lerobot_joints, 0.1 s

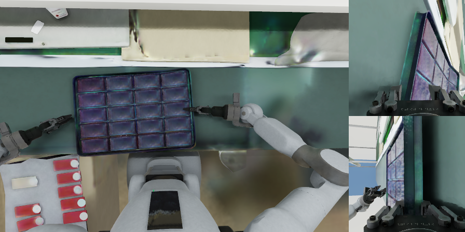R joints -27 33 -62 79 109 -31 -47, 347 -103 35, 10 96 -25, 1 -25 -97, 25. L joints 87 -10 7 -66 -111 36 63, 313 429 41, 46 -77 -44, 23 -37 90, 46. Camera 291 0 950, 3 -5 -100, -1 -100 5
{"right_j1.pos": -27.3, "right_j2.pos": 33.0, "right_j3.pos": -61.8, "right_j4.pos": 78.6, "right_j5.pos": 109.0, "right_j6.pos": -30.6, "right_j7.pos": -47.4, "right_grip.pos": 24, "left_j1.pos": 87.1, "left_j2.pos": -9.9, "left_j3.pos": 7.4, "left_j4.pos": -66.1, "left_j5.pos": -110.6, "left_j6.pos": 35.6, "left_j7.pos": 63.2, "left_grip.pos": 45}

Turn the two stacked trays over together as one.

{"right_j1.pos": -26.5, "right_j2.pos": 31.1, "right_j3.pos": -62.4, "right_j4.pos": 75.9, "right_j5.pos": 107.0, "right_j6.pos": -31.6, "right_j7.pos": -52.2, "right_grip.pos": 0, "left_j1.pos": 83.3, "left_j2.pos": -11.7, "left_j3.pos": 6.9, "left_j4.pos": -67.8, "left_j5.pos": -105.4, "left_j6.pos": 37.5, "left_j7.pos": 62.1, "left_grip.pos": 46}
